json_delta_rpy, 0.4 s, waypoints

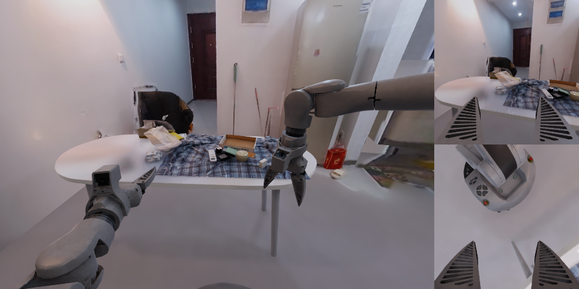R 357 -210 153, 0 0 -100, 69 73 0, 119. L 360 300 255, 97 15 -17, 15 -99 0, 119. Base. Camera -123 25 605, 89 0 -46, -1 -100 -1

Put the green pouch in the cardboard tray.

{"right": {"position": {"x": 0.2, "y": 0.2, "z": 0.2}, "rotation": {"roll": 0.1, "pitch": 0.0, "yaw": 0.1}}, "left": {"position": {"x": -0.1, "y": 0.0, "z": 0.1}}, "base": {"forward": 19.7, "left": -5.7, "turn_left": 1.0}}
